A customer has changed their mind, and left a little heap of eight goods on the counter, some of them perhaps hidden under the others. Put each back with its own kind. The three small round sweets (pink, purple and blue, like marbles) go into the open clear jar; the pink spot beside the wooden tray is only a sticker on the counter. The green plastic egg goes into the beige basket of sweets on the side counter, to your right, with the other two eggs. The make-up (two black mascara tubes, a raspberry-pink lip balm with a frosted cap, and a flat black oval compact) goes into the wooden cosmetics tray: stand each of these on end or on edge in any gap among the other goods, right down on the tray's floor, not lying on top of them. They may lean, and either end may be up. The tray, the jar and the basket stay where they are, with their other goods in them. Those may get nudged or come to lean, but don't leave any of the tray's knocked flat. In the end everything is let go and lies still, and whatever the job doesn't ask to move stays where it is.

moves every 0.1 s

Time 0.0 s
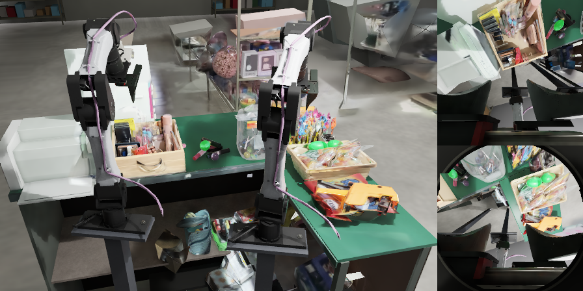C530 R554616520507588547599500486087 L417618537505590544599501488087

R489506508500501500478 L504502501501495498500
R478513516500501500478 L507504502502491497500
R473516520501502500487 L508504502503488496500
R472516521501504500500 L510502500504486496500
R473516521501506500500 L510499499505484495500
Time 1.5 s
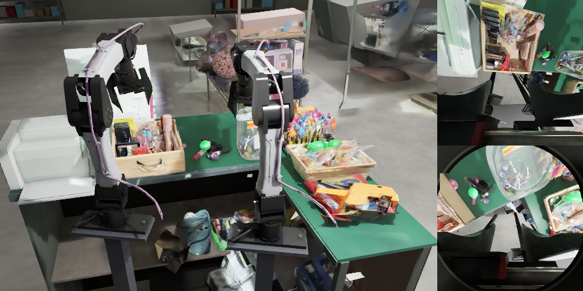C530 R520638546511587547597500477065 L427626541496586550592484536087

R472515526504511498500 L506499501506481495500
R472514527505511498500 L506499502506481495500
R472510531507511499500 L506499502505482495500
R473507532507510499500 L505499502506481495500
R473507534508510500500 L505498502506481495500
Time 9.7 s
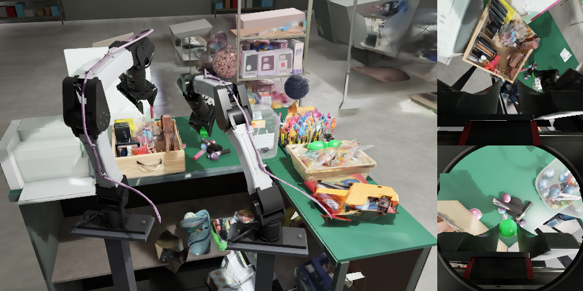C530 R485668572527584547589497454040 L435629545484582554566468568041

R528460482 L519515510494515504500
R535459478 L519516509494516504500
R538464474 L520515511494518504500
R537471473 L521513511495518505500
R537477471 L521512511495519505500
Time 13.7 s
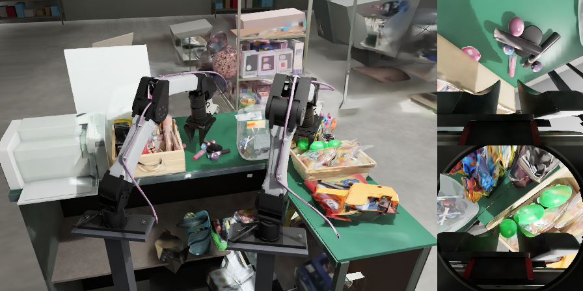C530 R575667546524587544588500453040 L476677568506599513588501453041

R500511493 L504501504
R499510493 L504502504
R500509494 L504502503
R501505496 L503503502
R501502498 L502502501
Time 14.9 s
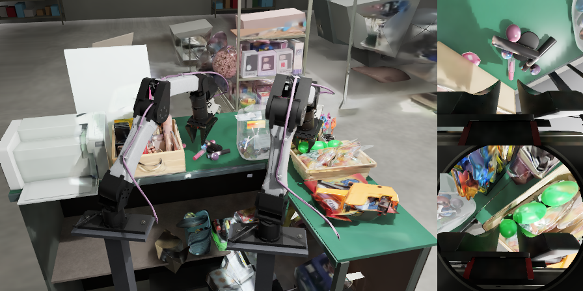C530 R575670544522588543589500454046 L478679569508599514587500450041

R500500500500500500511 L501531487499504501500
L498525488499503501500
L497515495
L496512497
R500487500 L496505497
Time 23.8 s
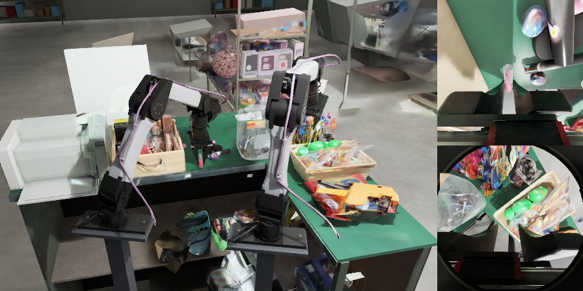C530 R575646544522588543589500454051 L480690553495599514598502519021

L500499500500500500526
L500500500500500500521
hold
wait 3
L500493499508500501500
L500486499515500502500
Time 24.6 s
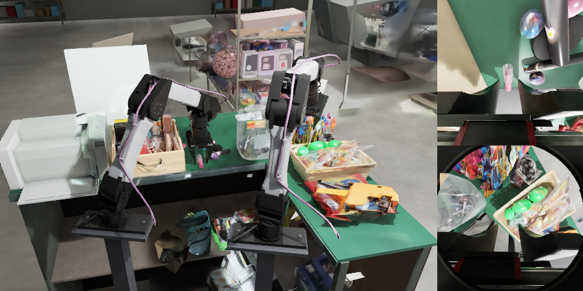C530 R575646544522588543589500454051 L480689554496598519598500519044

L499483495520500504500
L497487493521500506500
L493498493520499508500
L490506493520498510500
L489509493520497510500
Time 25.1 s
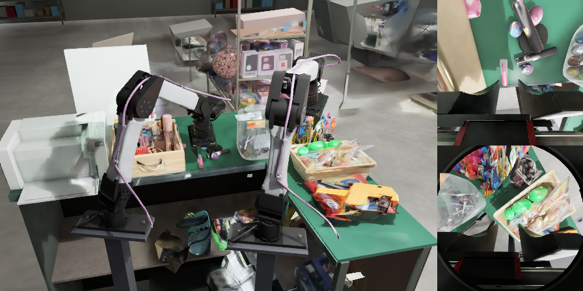C530 R575646544522588543589500454051 L483682553495587549599496517044

L489507493521497510500
L489505495522497509500
L488504495522497509500
L486506495522497510500
L486509494521497511500
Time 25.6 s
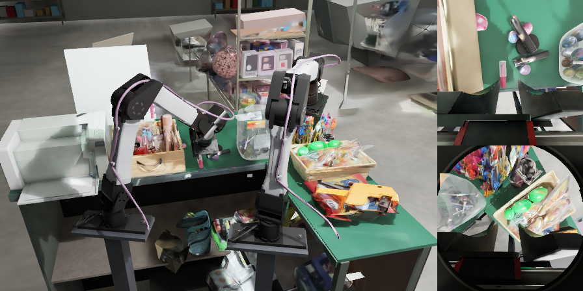C530 R575646544522588543589500454051 L484682553491567574598495516044

L485511493521497512500
L484512493521498512500
L483512492521498513500
L482515491520497515500
L481520491512497516500
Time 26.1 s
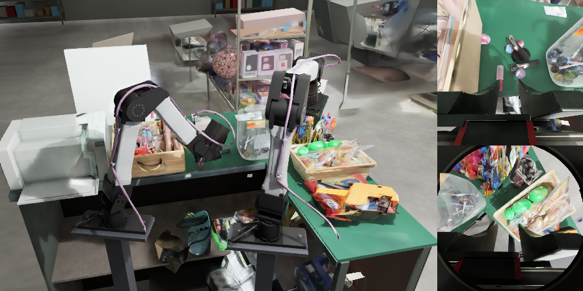C530 R575646544522588543589500454051 L485680552490538592598488516044

L479529491503497517500
L480530493499498515500
L486525494498499511500
L487523493497500510500
L489521493497500509500
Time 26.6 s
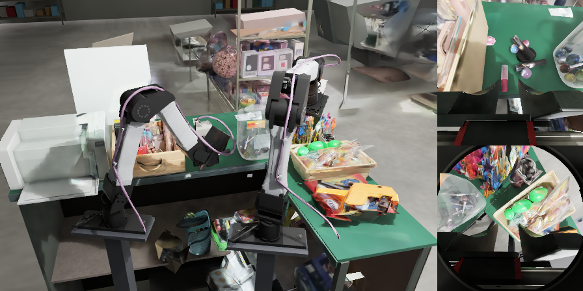C530 R575646544522588543589500454051 L483682552485534593598494518044

L490521493497501508500
L490521493497501508500
L490522493496501508500
L492518494497500507500
L496509496498500504500
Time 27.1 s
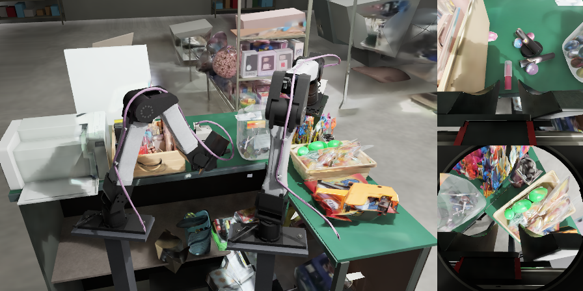C530 R575646544522588543589500454051 L481687551483535592598500518044

L498503498
L499501499
hold
hold
hold
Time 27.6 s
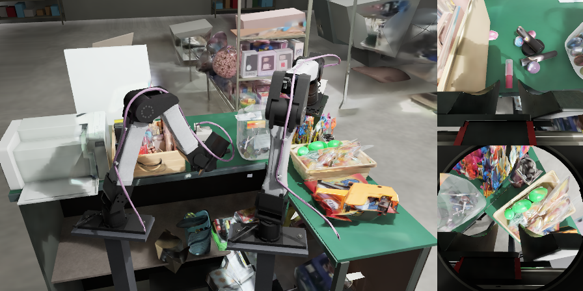C530 R575646544522588543589500454051 L480688550483536592598502518044

hold
hold
L500500500501500499460
L500500500500500499460
L500500500500500500476
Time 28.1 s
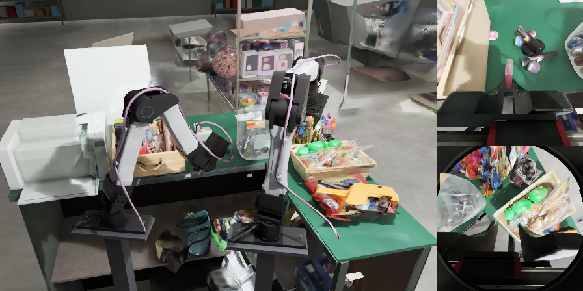C530 R575646544522588543589500454051 L480688550483536592598502518019

L500500500500500500481
L500500500500500500481
L500500500500500500481
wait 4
L500488500
L500477500
L503456502
L508438505503501495490
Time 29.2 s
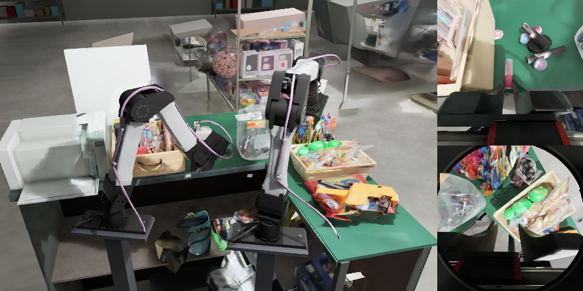C530 R575646544522588543589500454051 L477685548479538590598511518019

L513424509503505494490
L512421510501509497490
L506430507496514503490
L503439506493517506490
L498446507491519507490
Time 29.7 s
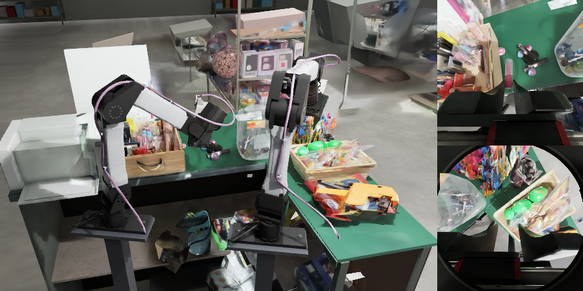C530 R575646544522588543589500454051 L476662548487543589598519506019

L497450507490521507490
L494454506488521505490
L493458505487521504490
L491462505486520502490
L490465504485520501490
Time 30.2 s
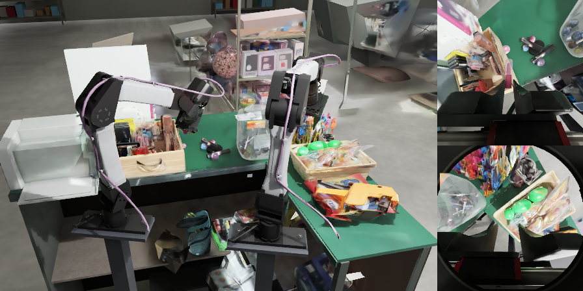C530 R575646544522588543589500454051 L468651549495561579593532481019

L488468503485520501490
L488470503486520501490
L487473503487521502490
L487475504488521503490
L485481506487521504490
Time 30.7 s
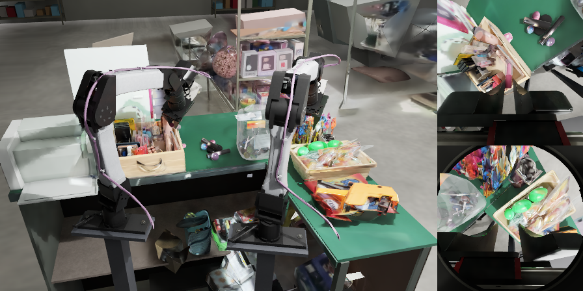C530 R575646544522588543589500454051 L457646548500579561584533456019

L483487508486521504490
L482495508485521504490
L483497508485521504490
L486499508486521503490
L487501510486520502490
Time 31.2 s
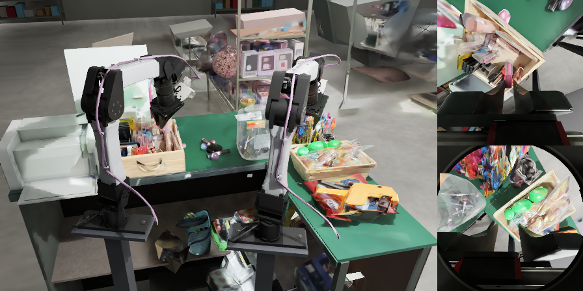C530 R575646544522588543589500454051 L446648549499592538569528433019

L489504510486519503490
L490506511486519503490
L493510511486519503490
L493512512486518503490
L495515512487517502490
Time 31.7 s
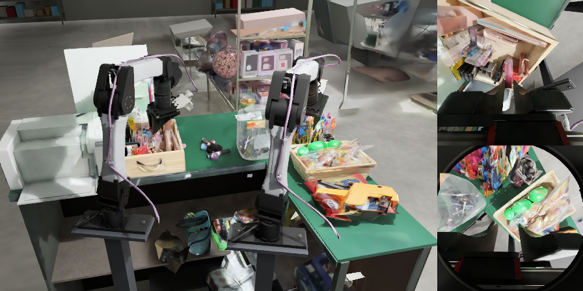C530 R575646544522588543589500454051 L440655550493599514550515415019

L496516511489515501490
L497513510492513500490
L500510508495509498490
L501507508498506497490
L502505507499503496490
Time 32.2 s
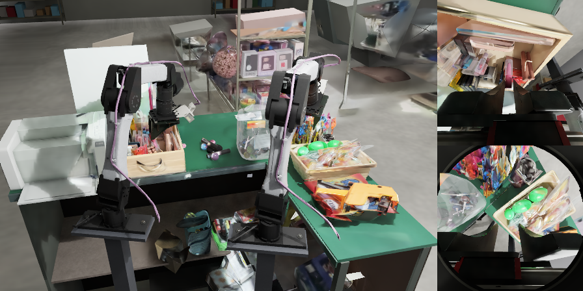C530 R575646544522588543589500454051 L438662551489599503537507407019

L502505505499502496490
L502507504499502497490
L502508504499501497490
L501510502498501497490
L501510501498501497490
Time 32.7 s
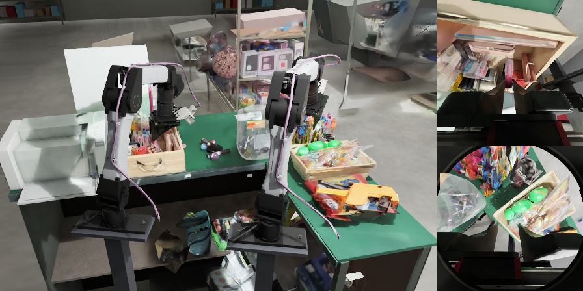C530 R575646544522588543589500454051 L438664552489599502535506406019

L501507501498500497490
L501504501499500497490
L501503501499500497490
L501502501499499497490
L501502501499499496490
L501502501500499497490
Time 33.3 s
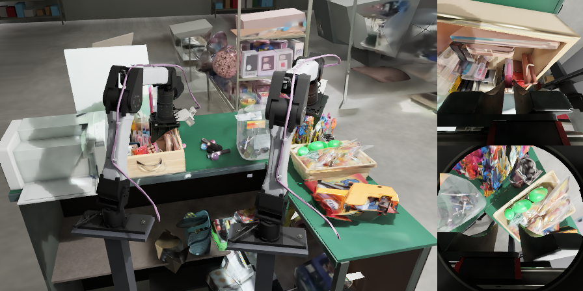C530 R575646544522588543589500454051 L438665552489599501535504406019

L502501501500500497490
L502500500
hold
hold
hold
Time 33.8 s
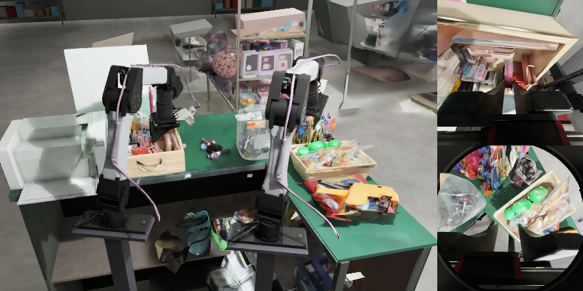C530 R575646544522588543589500454051 L438666552491600500535503406019

hold
hold
L496506499
L493512498
L494516497
L497513498
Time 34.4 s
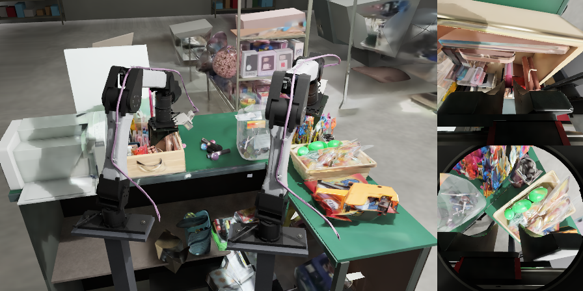C530 R575646544522588543589500454051 L437671552491600499535503406019

L499509499
L500505500
L500504500
L500505500
L500507499
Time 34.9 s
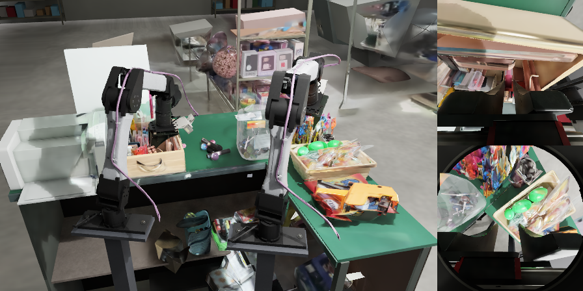C530 R575646544522588543589500454051 L437674552492600500535503406019

L499505499
L500504500
L500504500
L500503500
L500503500
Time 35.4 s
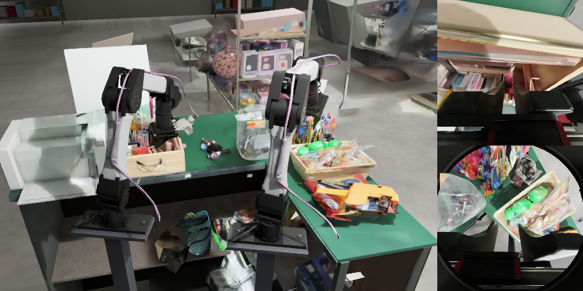C530 R575646544522588543589500454051 L436676552492600500535503406019

L500503500
L500503500
L500503500
L499503500
L500503499
L500503500
L500503500500500500514
L500503499500500500512
L500502499500500500510
L499500499
hold
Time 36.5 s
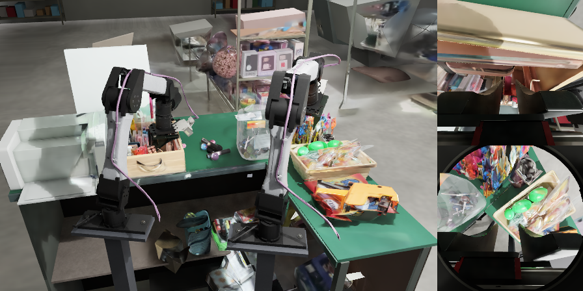C530 R575646544522588543589500454051 L436677552492600500535503406031

hold
L501490500
L502481501
L504468504
L506459507
L510457511509495498500
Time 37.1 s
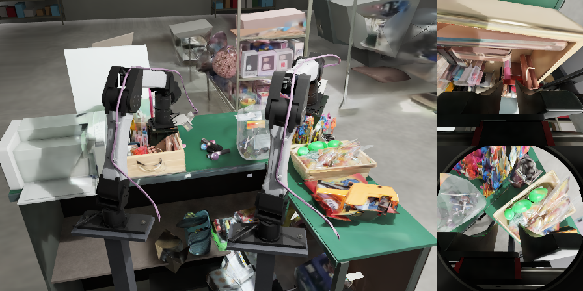C530 R575646544522588543589500454051 L436669551491600498535501406031

L513458513515490497500
L514463511518484496500
L516463510521481495500
L518465511523478494510
L517468509522477494510
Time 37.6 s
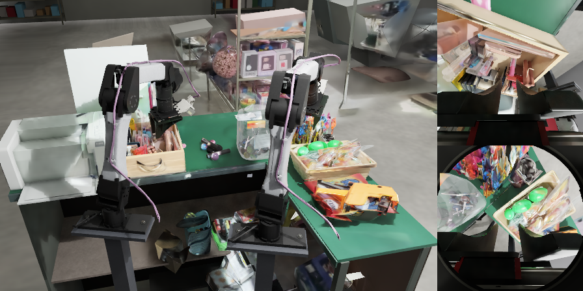C530 R575646544522588543589500454051 L442660556496599516551515415037

L516474506518475494506
L516479504515474494500
L519483505512472493500
L523484506510471493500
L527485510509470493500
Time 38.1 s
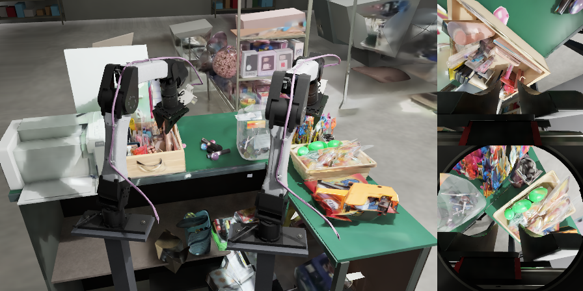C530 R575646544522588543589500454051 L449656558497596528575520437040

L531487515507469493500
L531496514504468494500
L532500514504468494500
L533499514506468494500
L533496515508469494500
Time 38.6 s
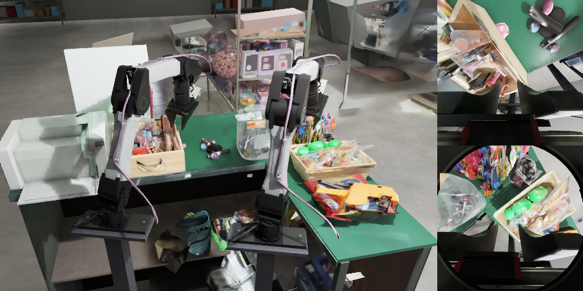C530 R575646544522588543589500454051 L461657562495596528593515466040

L533494516509469493500
L532493517510469493500
L532493517510469493500
L533493517510469493500
L532494516510469493500
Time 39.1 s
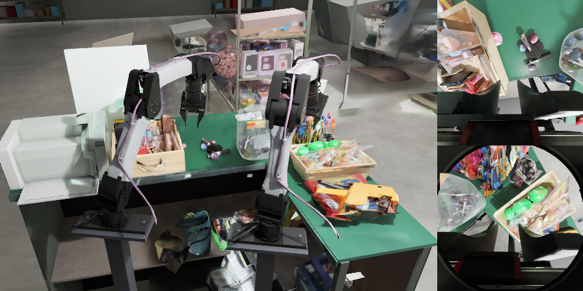C530 R575646544522588543589500454051 L474656568493594533600507501040

L532495516510469493500
L530499515510469493500
L529502515510469493500
L526508513509469493500
L525511513509469493500
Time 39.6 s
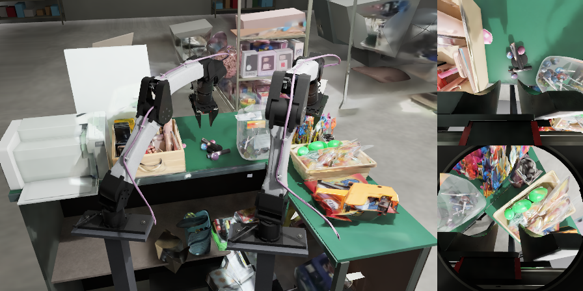C530 R575646544522588543589500454051 L485660572489593536594497534040

L523515512509469494500
L520516511508472495500
L516512510508477496500
L510510509507481497500
L508507509507485498500
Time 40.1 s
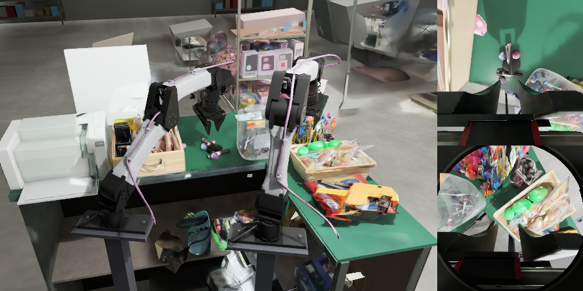C530 R575646544522588543589500454051 L491667574485592536580490559040

L506507508507488499500
L505510505505491500500
L503512502503492502500
L503510502503493502500
L503510503504494502500
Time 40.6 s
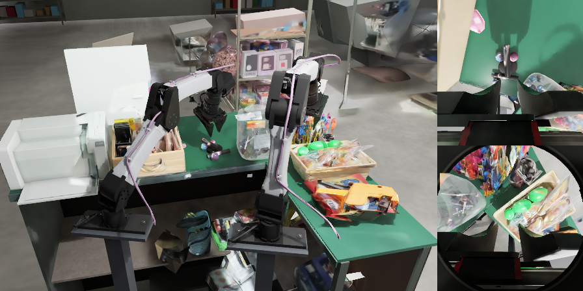C530 R575646544522588543589500454051 L492670576485592537574486566040

L503511503504494502500
L502509500503495502500
L501504500503496502500
L501501500503497503500
L502498501504498502500
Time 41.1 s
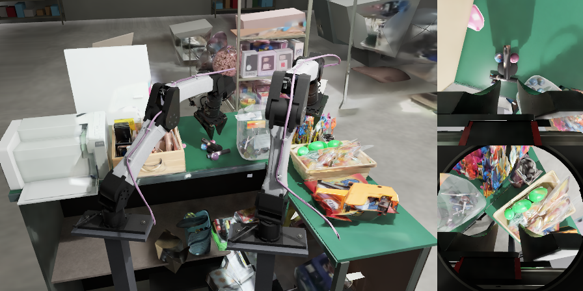C530 R575646544522588543589500454051 L492673576484592537572485568040

L502497501504499502500
L501497501503499503500
L501496500503499502500
L501496502503499501500
L500496503
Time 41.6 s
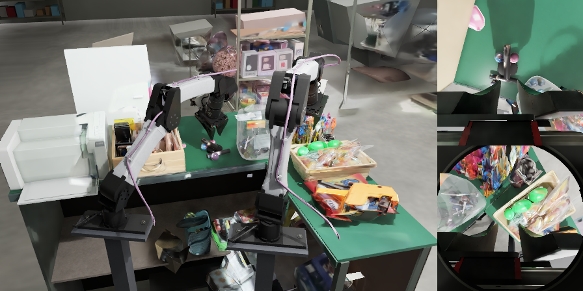C530 R575646544522588543589500454051 L493673576481590539572486568040

L500497502
L501497502
L501497501
L501497501
L501498501
L501498500
L500498500
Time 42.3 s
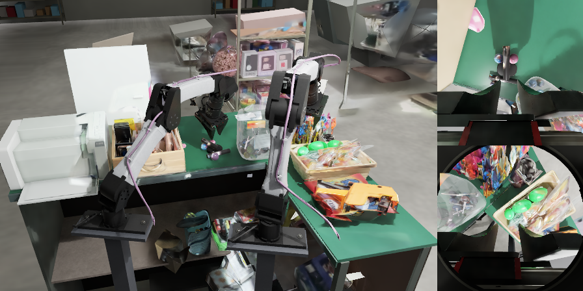C530 R575646544522588543589500454051 L493673577481590539571485569040

L500498500
hold
L500498499
L500498499
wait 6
L499509501
L499518502500501500500
L497519500
L496519498
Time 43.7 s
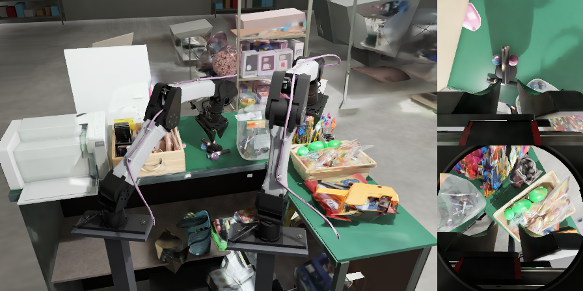C530 R575646544522588543589500454051 L493678577481590540571484568040

L497514499
L497512500
L497510500
L497506499
L497505499
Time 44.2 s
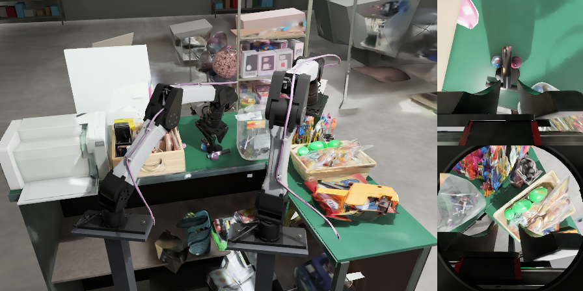C530 R575646544522588543589500454051 L493683577481590540571485568040

L497505500
L498507500
L497508500
L497507500
L497504500
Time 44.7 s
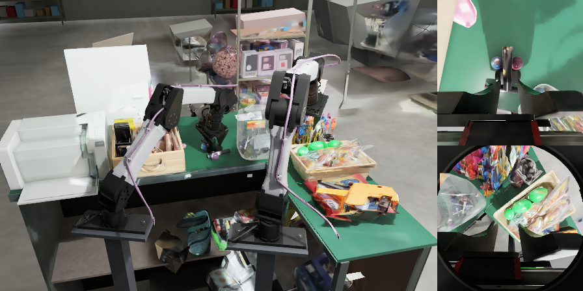C530 R575646544522588543589500454051 L493686577482590540571484568040

L497503499
L497503499
L497503499
L497503499
L497503499
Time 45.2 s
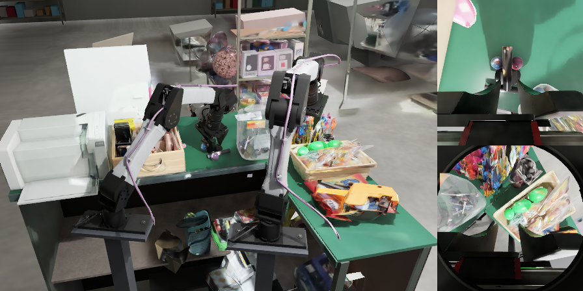C530 R575646544522588543589500454051 L493685577482590540571484568040

L497502499
L498503499
L499502499
L500502499
L500502499
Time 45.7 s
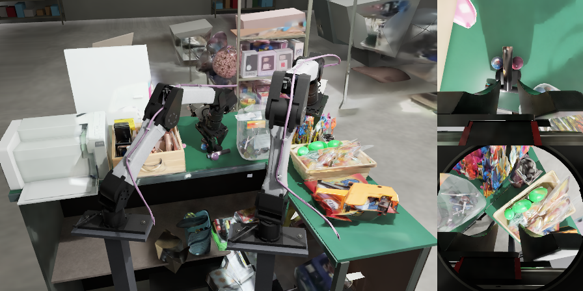C530 R575646544522588543589500454051 L493686577482590540572484568040

L500502499
L500502499
L500502499
L500502499
L500502500
L500502500
L500502499
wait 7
L500502500499501500460
L500502500499501500460
L500500501500500500478
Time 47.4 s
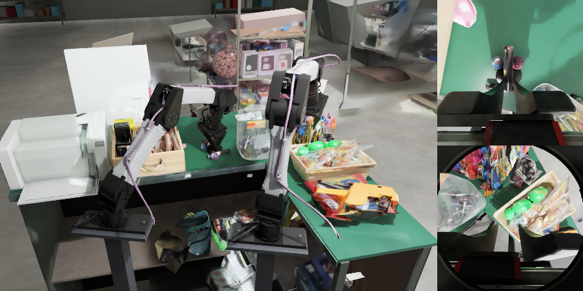C530 R575646544522588543589500454051 L493686577482590540572485567022

L500500501500500500478
L500501501500500500478
L500489501
L500477501
L502457504
L505442510504500498490
L500467501500501503490
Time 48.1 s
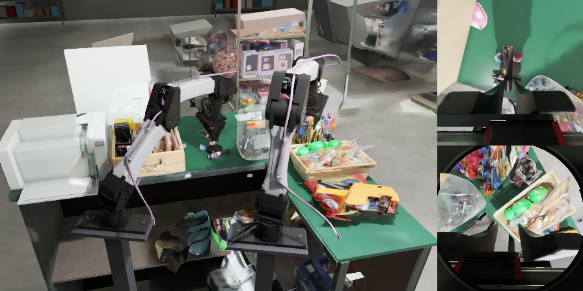C530 R575646544522588543589500454051 L492672574481591537573488567022

L493501490495501508490
L492519490494501509490
L490518483497504512490
L489508473501509515490
L491498475503509513490
